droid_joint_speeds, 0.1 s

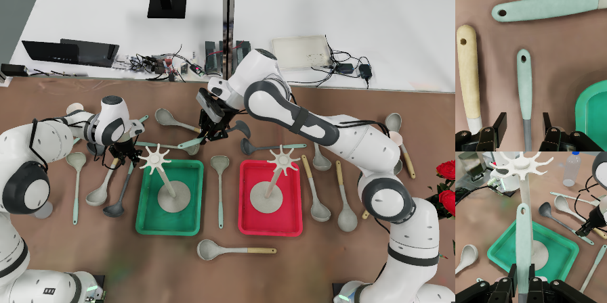R joints 4 58 69 -59 -12 102 -71, 481 73 368, -39 53 -75, 82 58 -2, 18. L joints -1 28 -13 -114 7 125 -8, 510 415 49, -29 5 -96, -15 -99 0, 48. Camera 25 -16 1267, 42 0 -91, 4 -100 2

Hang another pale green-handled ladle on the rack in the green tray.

[0.00, 0.17, 0.14, -0.05, 0.11, 0.12, -0.11, 1.00, 0.00, 0.00, 0.00, 0.00, 0.00, 0.00, 0.00, 0.45]
